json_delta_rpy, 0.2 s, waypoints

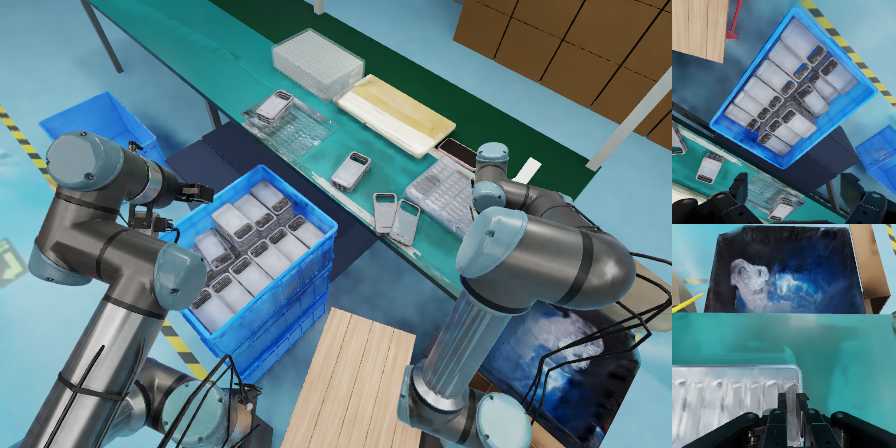R 531 -426 66, -24 -24 -94, -73 68 1, 13. L 373 356 420, 48 -2 -88, 2 100 -1, 88. Camera -82 48 1039, 55 0 -84, 3 -100 3

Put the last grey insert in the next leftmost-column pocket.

{"right": {"position": {"x": 0.9, "y": -0.3, "z": 3.3}, "rotation": {"roll": -0.1, "pitch": -0.3, "yaw": 0.0}}, "left": {"position": {"x": 0.0, "y": 0.1, "z": 0.1}}}
